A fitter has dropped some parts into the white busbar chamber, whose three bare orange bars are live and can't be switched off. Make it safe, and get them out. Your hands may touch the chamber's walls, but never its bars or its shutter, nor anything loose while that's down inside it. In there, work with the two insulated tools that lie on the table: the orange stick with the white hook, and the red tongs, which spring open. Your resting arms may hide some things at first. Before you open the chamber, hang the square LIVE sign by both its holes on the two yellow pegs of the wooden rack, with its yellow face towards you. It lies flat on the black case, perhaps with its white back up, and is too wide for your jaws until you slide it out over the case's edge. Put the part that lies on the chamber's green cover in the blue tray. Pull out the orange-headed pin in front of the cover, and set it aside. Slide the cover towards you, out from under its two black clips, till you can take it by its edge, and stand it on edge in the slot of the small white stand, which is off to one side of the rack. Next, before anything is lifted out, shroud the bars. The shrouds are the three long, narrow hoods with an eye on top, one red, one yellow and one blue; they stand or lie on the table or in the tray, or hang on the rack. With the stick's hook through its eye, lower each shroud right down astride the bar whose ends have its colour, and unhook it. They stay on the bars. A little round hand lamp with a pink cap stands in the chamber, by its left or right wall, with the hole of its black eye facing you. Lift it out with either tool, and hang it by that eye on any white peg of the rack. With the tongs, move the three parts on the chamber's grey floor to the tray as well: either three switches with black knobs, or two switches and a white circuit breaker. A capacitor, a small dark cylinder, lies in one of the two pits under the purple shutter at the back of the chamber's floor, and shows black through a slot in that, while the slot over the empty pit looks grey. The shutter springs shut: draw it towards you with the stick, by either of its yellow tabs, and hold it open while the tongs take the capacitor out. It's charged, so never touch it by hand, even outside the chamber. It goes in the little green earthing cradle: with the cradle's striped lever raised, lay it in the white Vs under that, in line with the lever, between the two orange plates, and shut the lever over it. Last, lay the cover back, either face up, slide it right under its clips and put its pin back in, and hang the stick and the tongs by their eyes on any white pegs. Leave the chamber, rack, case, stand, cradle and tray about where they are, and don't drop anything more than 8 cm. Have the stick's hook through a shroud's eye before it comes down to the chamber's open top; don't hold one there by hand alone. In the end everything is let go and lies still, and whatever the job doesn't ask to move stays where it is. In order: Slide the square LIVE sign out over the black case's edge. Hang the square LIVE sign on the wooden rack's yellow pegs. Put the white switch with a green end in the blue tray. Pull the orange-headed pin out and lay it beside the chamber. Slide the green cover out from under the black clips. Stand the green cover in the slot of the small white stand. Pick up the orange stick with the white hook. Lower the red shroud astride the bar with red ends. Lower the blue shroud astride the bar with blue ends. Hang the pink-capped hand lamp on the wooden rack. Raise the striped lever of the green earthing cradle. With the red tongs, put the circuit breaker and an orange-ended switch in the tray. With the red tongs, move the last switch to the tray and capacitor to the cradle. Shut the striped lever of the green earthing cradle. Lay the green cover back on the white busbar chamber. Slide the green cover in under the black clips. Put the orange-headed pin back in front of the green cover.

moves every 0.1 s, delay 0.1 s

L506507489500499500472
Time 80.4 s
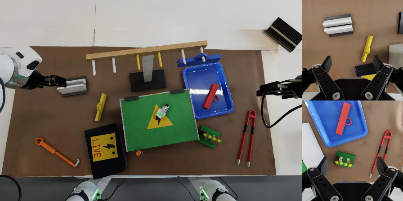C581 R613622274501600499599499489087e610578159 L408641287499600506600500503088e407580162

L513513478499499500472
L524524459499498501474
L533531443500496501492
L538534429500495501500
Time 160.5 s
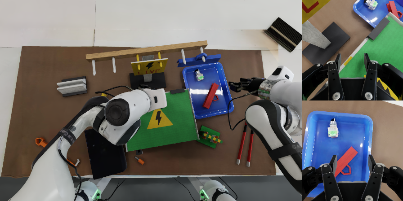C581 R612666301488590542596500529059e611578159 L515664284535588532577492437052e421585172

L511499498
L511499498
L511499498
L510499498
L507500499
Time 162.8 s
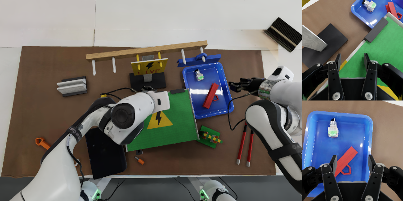C581 R612666300488590542596500529059e611578159 L520667283537587534577492437052e422586173

L498504463
L496504463
L495504464
L494504467
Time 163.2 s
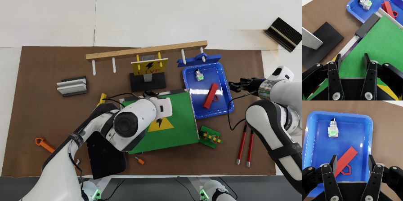C581 R612666300488590542596500529059e611578159 L521667277536586535577493436052e422584170

L494504470
L494504476
L493504480
L494504483
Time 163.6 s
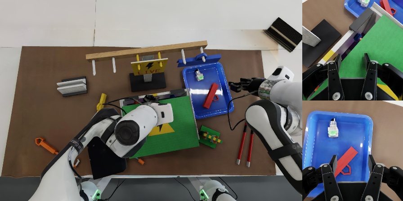C581 R612666300488590542596500529059e611578159 L522667274536587535577494436052e422583167

L494504485
L494504485
L494504485
L494504485
L495504488
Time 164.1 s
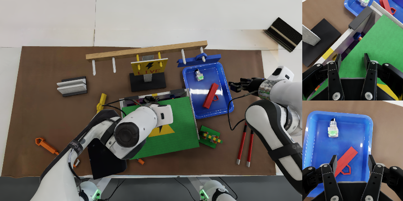C581 R612666300488590542596500529059e611578159 L521667272536587535577494437052e421582166

L496504491
L497504496
L499504499
L500504500
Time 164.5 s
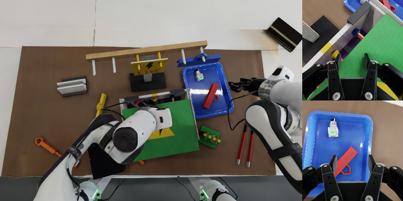C581 R612666300488590542596500529059e611578159 L520667270535587535578494437052e421581163

L500504501
L500504501
L499492500
L499479500
L491464490504501505488
L485448482509502508488
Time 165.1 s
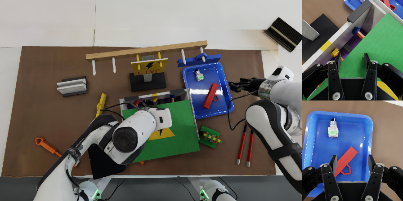C581 R612666300488590542596500529059e611578159 L519667268535587534578493438052e421581161

L475442468516504514489
L464443455521505519500
L461452446524506523500
L462459441526505525500
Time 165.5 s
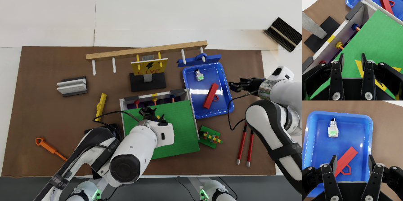C581 R612666300488590542596500529059e611578159 L513653256524587544574513434040e419578141

L471468438527504525500
L481475437527504524500
L491480437527504524500
L497481437527505524500
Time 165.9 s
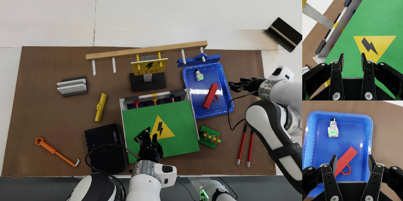C581 R612666300488590542596500529059e611578159 L507649235505578562563545437040e417580115

L502482439527505523500
L506481441528505523500
L512486449528506523500
L518490455528507523500
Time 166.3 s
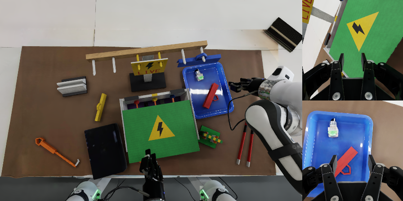C581 R612666300488590542596500529059e611578159 L506650217492565576548569446040e417587098

L526500467528507522500
L532507476528507522500
L538513489526507520500e545527482
L543514496524507519500e551529486
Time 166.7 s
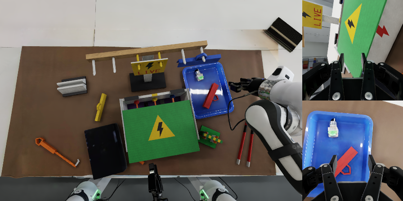C581 R612666300488590542596500529059e611578159 L509657205483543589526589462040e422595087

L545509501519507515500
L547505502516507511500
L545498502513507508500
L543493500512507505500
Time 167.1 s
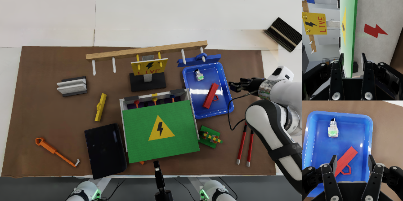C581 R612666300488590542596500529059e611578159 L514669206479524595507597477040e435603084

L541489497510507503500
L540487495509507502500
L537484494508507500500
L535483493507507499500
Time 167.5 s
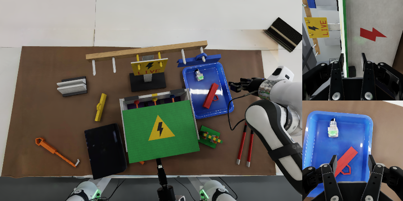C581 R612666300488590542596500529059e611578159 L516672207478519596502598481040e441607083

L534481493506506499500
L534481493505506498500
L534481493505506498500
L533482493504507498500
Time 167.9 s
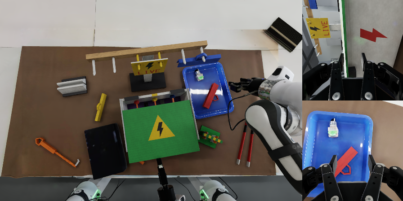C581 R612666300488590542596500529059e611578159 L516671207479517596501598483040e441609082

L529485493504506498500
L521489494502504498500
L512494497
L504497499
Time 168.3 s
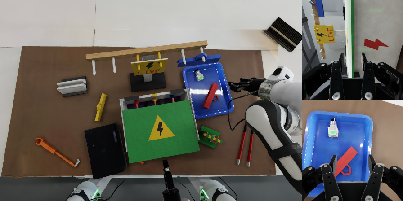C581 R612666300488590542596500529059e611578159 L524667206484515598502599485040e442609083

hold
L498501501
L498501500
L498501500
L498501500
L498501500
L498501500
L498501500
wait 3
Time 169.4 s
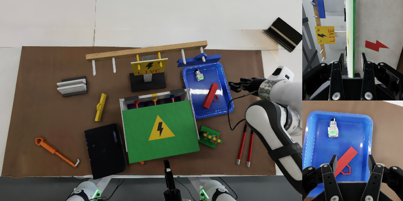C581 R612666300488590542596500529059e611578159 L524667206484514598502599486040e442609083

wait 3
L499501506
L497502513
L496503520
L497504525
L498503524500500500500
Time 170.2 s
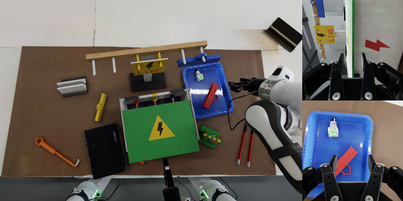C581 R612666300488590542596500529059e611578159 L523668208484514598502599486040e443609083

L499502521
L500500516
L502500512
L502500508
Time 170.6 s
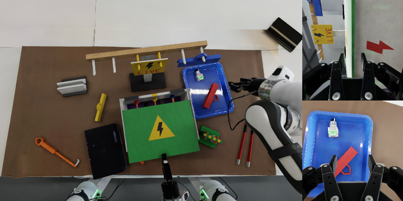C581 R612666300488590542596500529059e611578159 L522669214483515597502599485040e446609085

L503499505
L503499504501501500460
L503499503501501500460
L503499503501501500463
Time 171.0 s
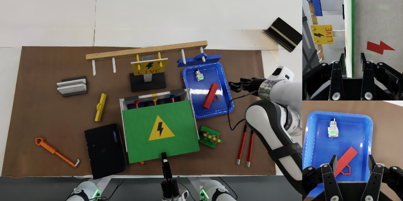C581 R612666300488590542596500529059e611578159 L521669215483515597502599485029e446609085

L503499503501501500480
L503501503500501500492
L503502502499501500492
L502502502499500500492
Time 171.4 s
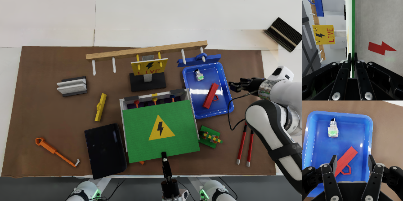C581 R612666300488590542596500529059e611578159 L522668215483513598502599487008e447610084

L502502501
L502502500
L502502500
L501502500
L501502500
L501502499
L501503499
L501503499
L501503499
L501502499
L501502499
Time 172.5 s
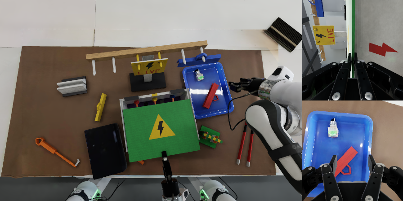C581 R612666300488590542596500529059e611578159 L522668216483513598502599487008e447611084

L501502499
L501492499502500501493
L501481499506500501493
L500466497510500502493
L500451496514500503493
L496430486513501502493
L491416475511501502494
L484405466510500502495
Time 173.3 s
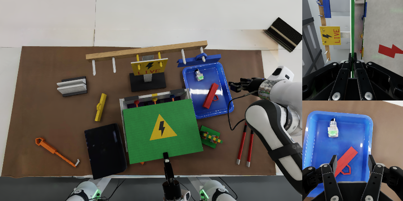C581 R612666300488590542596500529059e611578159 L523659215484508598502600492006e444610083

L478402461508499502495
L467407466503499502495
L458413474499498502495
L441430494492498501495
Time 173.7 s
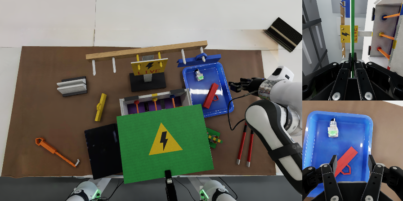C581 R612666300488590542596500529059e611578159 L520628204486503599502600497006e427605079

L427447510485498500495
L417473529479498499495
L415495539475498499495
L418512545472500498495
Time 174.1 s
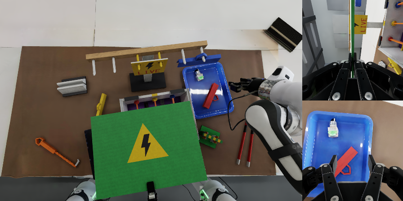C581 R612666300488590542596500529059e611578159 L499610209484517597505599484006e409599081

L422518546472500498495
L424519545473501498495
L425518543473501497495
L427517542473501497495
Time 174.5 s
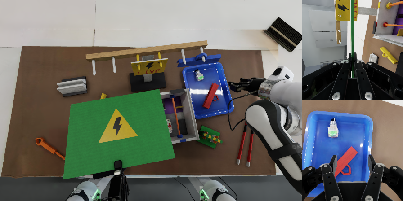C581 R612666300488590542596500529059e611578159 L478610223484538591508592462006e398595086

L429517541473501497495
L431517541473502497495
L434517542472502497495
L436516543472502497495
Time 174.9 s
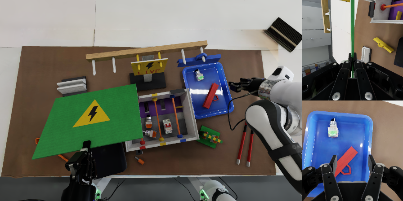C581 R612666300488590542596500529059e611578159 L454611237486559579513580442006e390591092

L437515544471502497495
L438515545471502498495
L439514546470502498495
L440514547470502498495
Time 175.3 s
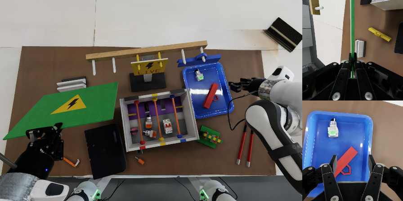C581 R612666300488590542596500529059e611578159 L428612251490579561516561423006e388585105

L442513548470502497495
L442512549470502497495
L442511550470502497495
L442510551470502498495
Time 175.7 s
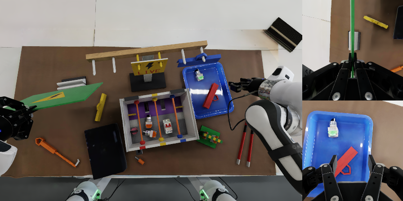C581 R612666300488590542596500529059e611578159 L409613263494591542519542411006e390580121

L443509552471503498495
L447510557471503498495
L452511558473502499495
L468511549479502501495
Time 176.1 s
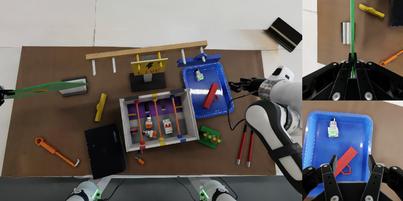C581 R612666300488590542596500529059e611578159 L388614276501598518520518404006e398578148

L488524557484503503495
L505535563487503503495
L515545557490503502495
L518551549492503502495
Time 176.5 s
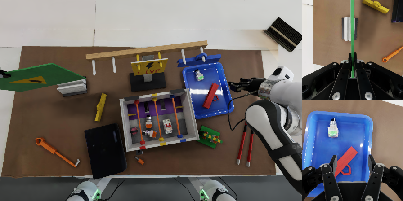C581 R612666300488590542596500529059e611578159 L381620293501600506521506402006e406586177

L516550532493503501495
L515543517495503500495
L512532506497502499495e510506507
L510525499497502498495e510500499
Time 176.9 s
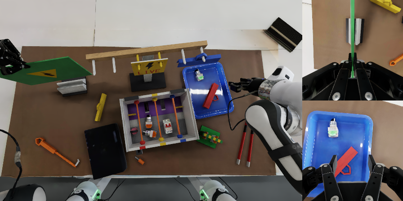C581 R612666300488590542596500529059e611578159 L384634305499600502519503402006e408596191

L509522493497502498495
L509521492496502498495
L510518491496502498495
L511514490496502498495
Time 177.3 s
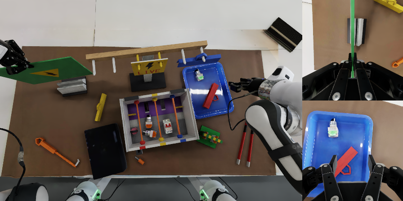C581 R612666300488590542596500529059e611578159 L383638307498600503520503402006e409596191

L511511491497502498495
L511509491497502498495
L511509490497502498495
L511509489496502498495
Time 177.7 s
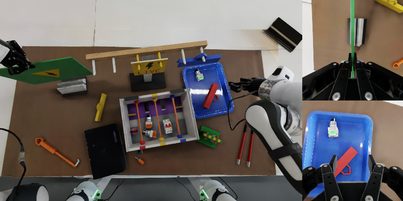C581 R612666300488590542596500529059e611578159 L383639307498600503520503402006e409596191

L510508490497502498495
L507504492498501498495
L503501494
L501499496
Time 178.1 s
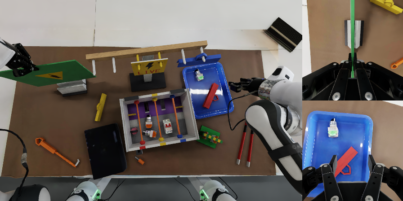C581 R612666300488590542596500529059e611578159 L386641305500600500518500402006e410595190

L500498498
L500499499
hold
hold
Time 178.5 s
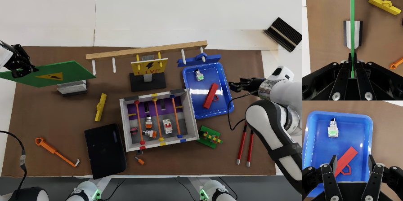C581 R612666300488590542596500529059e611578159 L386640304501600500518500402006e410595189

hold
L500503501498501500495
L499506501
L499507502497501500495
L498508504
L497508506
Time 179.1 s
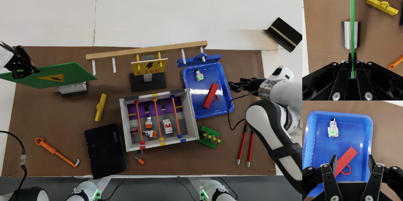C581 R612666300488590542596500529059e611578159 L387641302502600498517498402006e410595189

L496506507
L495504507
L495503507
L495502507
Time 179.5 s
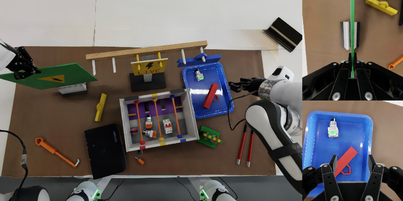C581 R612666300488590542596500529059e611578159 L387642303502600497517497402006e411595190

L496502507
L496502507
L498501506
L499501504
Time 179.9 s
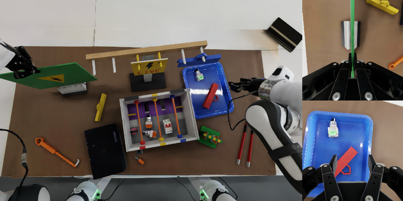C581 R612666300488590542596500529059e611578159 L386643303501600497517497402006e410596191

L500500502
hold
L500498499
L500498498
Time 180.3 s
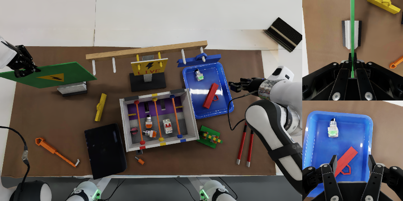C581 R612666300488590542596500529059e611578159 L386643305501600497517497401006e410597192

hold
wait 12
L501503499
L501505499
L501507500
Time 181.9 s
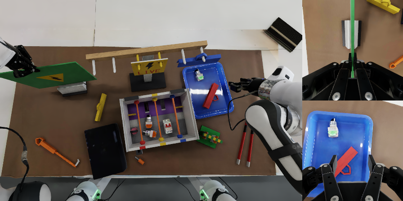C581 R612666300488590542596500529059e611578159 L385643304501600497517497402006e410597192

L502508501
L502508502
L501508503
L501508503
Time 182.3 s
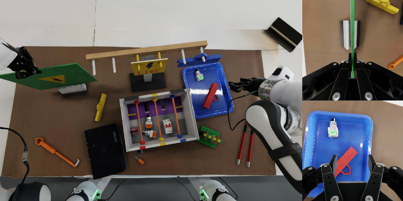C581 R612666300488590542596500529059e611578159 L386645303502600496517496402006e410596192

L500508503
L500509502
L500510502
L500508502
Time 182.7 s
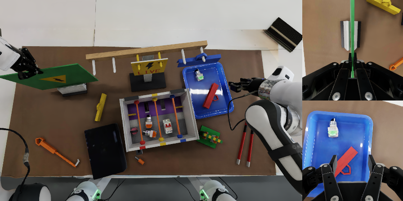C581 R612666300488590542596500529059e611578159 L386647304502600496518496402006e410596191

L499509502
L499509502
L499508502
L499508501
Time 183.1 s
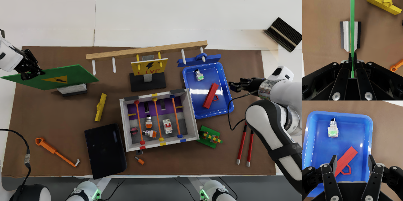C581 R612666300488590542596500529059e611578159 L386650304502600496518496402006e411596191

L499508501
L498507501
L498508501
L497508501
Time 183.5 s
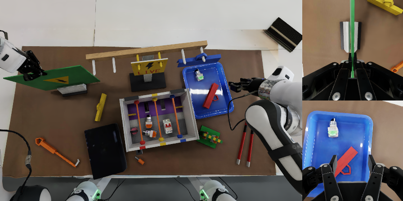C581 R612666300488590542596500529059e611578159 L387652304503600496518496402006e411595190

L498506501
L497507501
L498507501
L497508501
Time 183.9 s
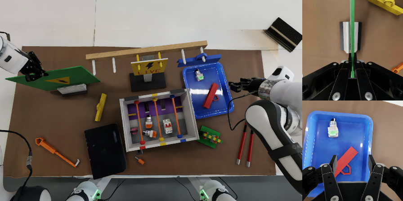C581 R612666300488590542596500529059e611578159 L387654304503600496518496402006e411595190

L497509501
L497509501
L497511501
L500500500500500500495
